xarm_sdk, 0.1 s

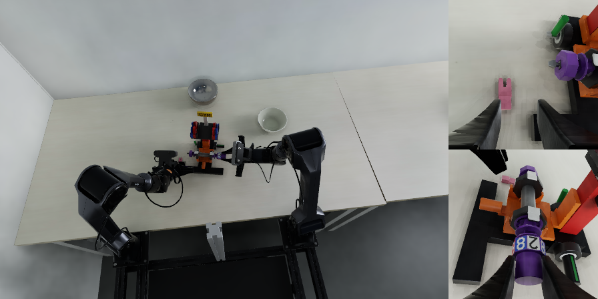R 316 -65 58, 30 82 -49, 94 -18 29, 22. L 305 125 45, 64 -23 -73, -18 -97 15, 32. Camera -156 -33 998, 47 -3 -88, -9 -100 -1
right.set_servo_cartesian([316.0, -65.4, 57.8, 149.7, -55.5, 105.0])
right.set_gripper_position(186)
left.set_servo_cartesian([305.3, 124.7, 45.1, 168.3, -41.8, -2.8])
left.set_gripper_position(271)

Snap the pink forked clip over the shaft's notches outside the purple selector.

right.set_servo_cartesian([316.1, -65.5, 57.8, 149.6, -55.6, 105.2])
right.set_gripper_position(0)
left.set_servo_cartesian([306.3, 130.6, 44.3, 175.7, -45.2, -5.4])
left.set_gripper_position(268)
